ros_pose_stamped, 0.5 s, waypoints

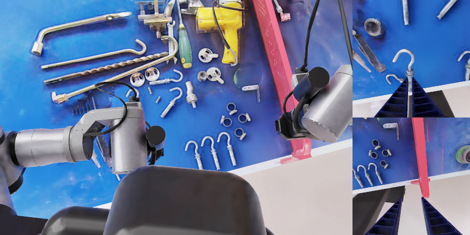R 270 -276 174, 0 0 -100, 17 -98 0, 39. L 198 84 68, 1 1 -100, 12 -99 -1, 9. Camera 134 -13 1162, 15 1 -99, 8 -100 0
right_pose: {position: {x: 0.2696, y: -0.2759, z: 0.1741}, orientation: {x: 0.996, y: 0.088, z: -0.002, w: 0.001}}
right_gripper: {position: 0.0387}
left_pose: {position: {x: 0.1980, y: 0.0842, z: 0.0681}, orientation: {x: -0.998, y: -0.060, z: -0.003, w: 0.003}}
left_gripper: {position: 0.0090}

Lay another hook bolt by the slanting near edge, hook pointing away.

right_pose: {position: {x: 0.2686, y: -0.2750, z: 0.1731}, orientation: {x: 0.996, y: 0.087, z: -0.002, w: 0.001}}
right_gripper: {position: 0.0396}
left_pose: {position: {x: 0.1579, y: 0.0588, z: 0.0481}, orientation: {x: -0.990, y: -0.140, z: 0.000, w: 0.002}}
left_gripper: {position: 0.0000}
